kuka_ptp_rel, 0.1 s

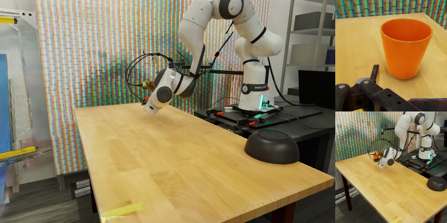R joints 11 45 -17 -114 -65 112 -26, 476 -275 60, -24 -92 -30, -97 25 1, 87. Camera 951 869 319, -43 -87 -24, -90 44 0

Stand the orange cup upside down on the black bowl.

PTP_REL {A1 -0.75, A2 0.81, A3 -0.67, A4 0.25, A5 -0.89, A6 1.17, A7 0.31}
GRIP(87.4)
